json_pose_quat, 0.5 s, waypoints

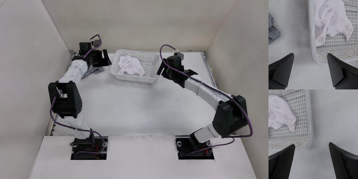R 409 -146 166, 78 6 -63, -19 -93 -32, 70. L 492 236 164, 68 -37 -63, -18 -92 34, 70. Camera -113 43 857, 50 0 -87, 0 -100 0
{"right": {"position": [0.409, -0.146, 0.166], "rotation": [0.107, -0.887, 0.160, -0.419], "gripper": 0.070}, "left": {"position": [0.492, 0.236, 0.164], "rotation": [0.197, 0.902, -0.018, 0.384], "gripper": 0.070}}

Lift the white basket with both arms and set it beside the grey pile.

{"done": true}
